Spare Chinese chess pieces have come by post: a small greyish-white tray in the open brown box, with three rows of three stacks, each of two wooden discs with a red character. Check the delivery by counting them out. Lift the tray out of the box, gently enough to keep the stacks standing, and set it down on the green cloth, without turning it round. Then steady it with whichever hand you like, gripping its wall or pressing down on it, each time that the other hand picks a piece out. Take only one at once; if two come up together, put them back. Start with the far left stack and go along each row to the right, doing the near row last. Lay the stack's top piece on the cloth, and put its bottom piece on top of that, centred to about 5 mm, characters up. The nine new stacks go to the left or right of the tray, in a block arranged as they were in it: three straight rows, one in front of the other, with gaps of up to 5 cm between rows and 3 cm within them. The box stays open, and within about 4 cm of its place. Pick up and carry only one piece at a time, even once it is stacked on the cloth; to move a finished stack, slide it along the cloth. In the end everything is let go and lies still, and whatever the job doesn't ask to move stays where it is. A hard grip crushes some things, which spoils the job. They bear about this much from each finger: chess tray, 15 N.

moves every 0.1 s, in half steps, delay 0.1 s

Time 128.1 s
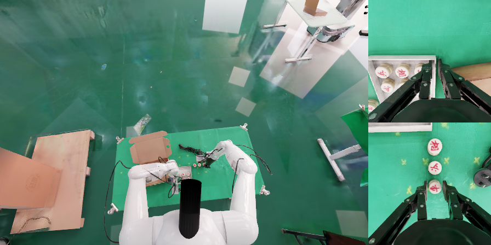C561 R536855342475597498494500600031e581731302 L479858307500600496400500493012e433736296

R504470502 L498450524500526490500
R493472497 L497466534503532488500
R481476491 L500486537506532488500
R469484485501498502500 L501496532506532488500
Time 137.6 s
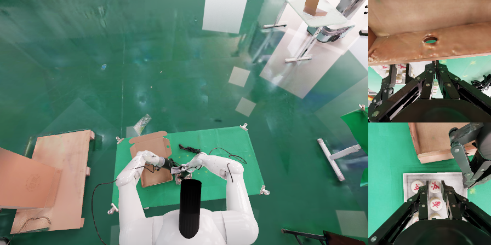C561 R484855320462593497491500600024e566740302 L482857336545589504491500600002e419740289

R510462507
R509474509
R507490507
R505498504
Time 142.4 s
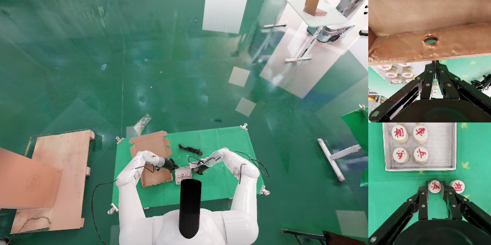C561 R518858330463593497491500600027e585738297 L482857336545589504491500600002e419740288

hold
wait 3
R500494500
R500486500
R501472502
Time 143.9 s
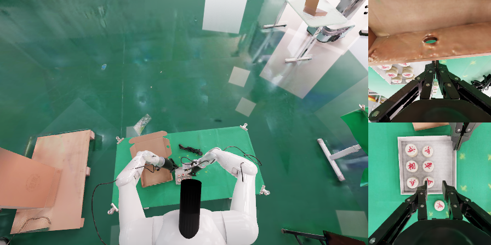C561 R503849325463593497493500600030e580735301 L482857336545589504491500600002e419740288

R424496481
R450498489
R454500491
R459506490
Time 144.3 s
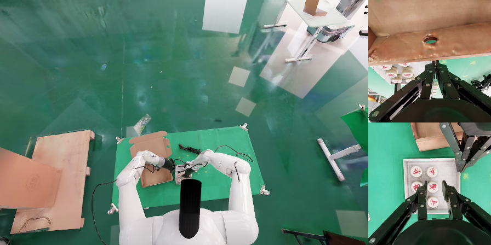C561 R491849322463593497492500600030e573736302 L482857336545589504491500600002e419740288

R457504489
R474516492
R484524494
R491522494
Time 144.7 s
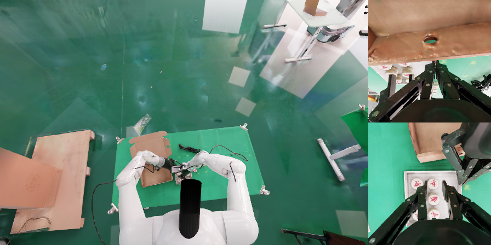C561 R485852321463593497492500600030e568738303 L482857336545589504491500600002e419740288

R495516496
R500516500
R502518499
R502512499
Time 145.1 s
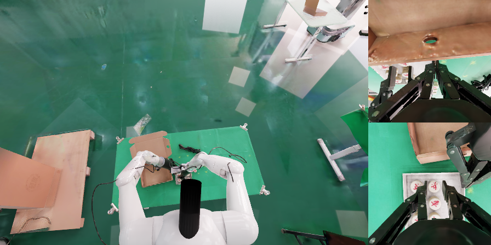C561 R484854321462593497492500600030e566739302 L482857336545589504491500600002e419740288

R502512499
R502514499
R500516497
R502510499
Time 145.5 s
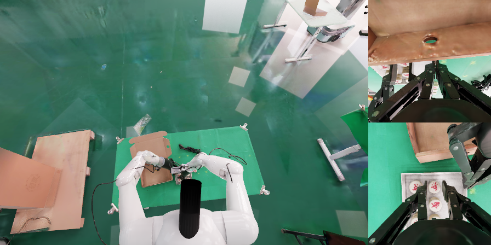C561 R484857320462593497492500600030e566741301 L482857336545589504491500600002e419740288

hold
hold
hold
R502500499500500500491
R500500500500500500491
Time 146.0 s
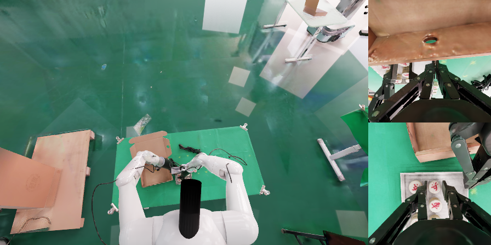C561 R484858320463593497492500600029e565741301 L482857336545589504491500600002e419740288

R500500500500500500493
hold
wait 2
R500494500500500500507
R500486500
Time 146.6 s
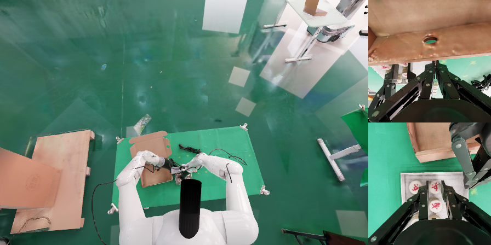C561 R484857320462593497491500600024e565741301 L482857336545589504491500600002e419740288

R503474500
R504464505
R511466509
R517470513
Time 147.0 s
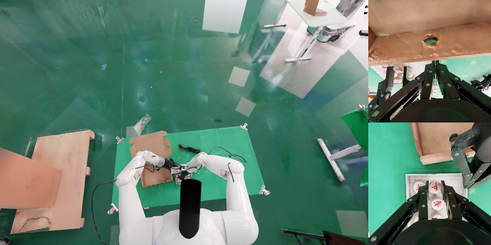C561 R484852320462593497491500600024e567738302 L482857336545589504491500600002e419740288

R514484509
R506492508
R502496503
R501496504
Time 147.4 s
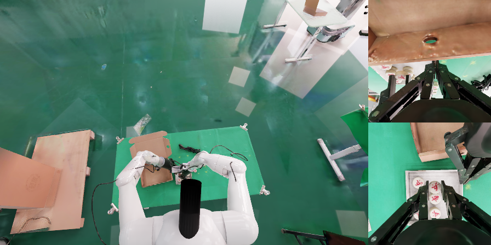C561 R486850320462593497491500600024e569737303 L482857336545589504491500600002e419740288

R501496504
R501496504
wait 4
R518500504
R534500510
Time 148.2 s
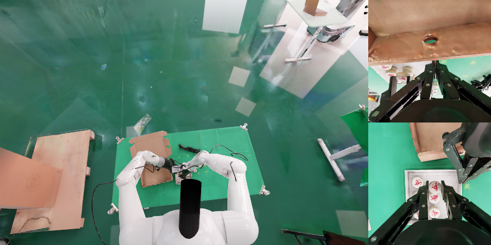C561 R486850321462593497491500600024e570737303 L482857336545589504491500600002e419740288

R557502518
R567500521
R552502517
R552502517
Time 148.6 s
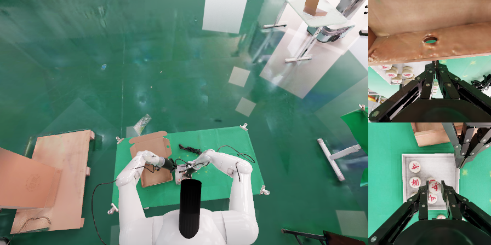C561 R498850324463593497491499600024e578735301 L482857336545589504491500600002e419740288

R560500518
R575502522
R547502513
R537502510
